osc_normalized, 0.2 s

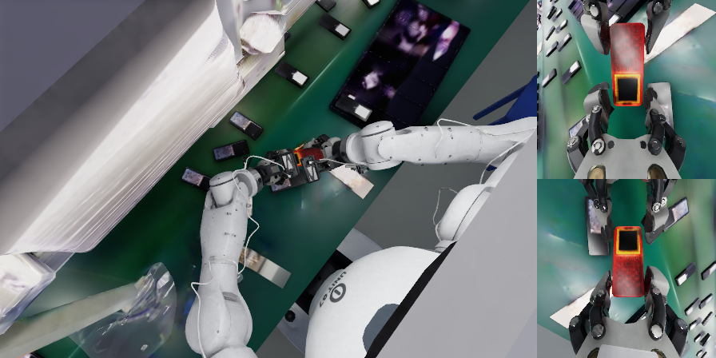R 332 -268 116, 51 24 -83, 82 -44 37, 55. L 373 -215 90, -23 -84 -49, -81 44 -37, 56. Camera 274 6 952, 13 -15 -98, -76 -65 0

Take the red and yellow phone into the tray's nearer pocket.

[0.000, 0.000, 0.000, 0.000, 0.000, 0.000, 0.41, -0.001, 0.001, 0.001, 0.000, 0.000, 0.000, -0.20]
